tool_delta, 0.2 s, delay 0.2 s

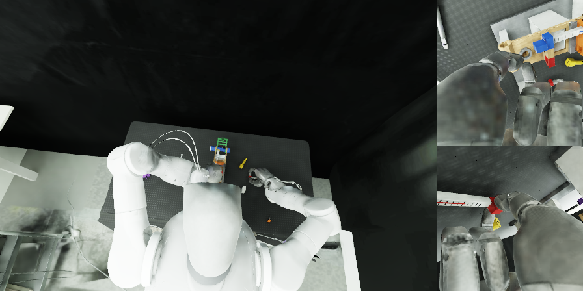R 212 1228 373, -49 87 10, -19 1 -98, 7, tips -38 -89 191, -35 -101 190, -21 -77 97, -3 -80 91, 17 -87 79. L -4 1098 327, -9 96 27, 93 -2 36, 3, tips -39 94 187, -38 102 188, -20 80 100, 0 82 92, 19 85 84. Camera 1242, 2 90 43, 100 -2 0

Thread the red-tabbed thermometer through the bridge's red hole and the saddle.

R500500502500500500511i500500500m500500500 L500500500500500500501r500500500l500500500
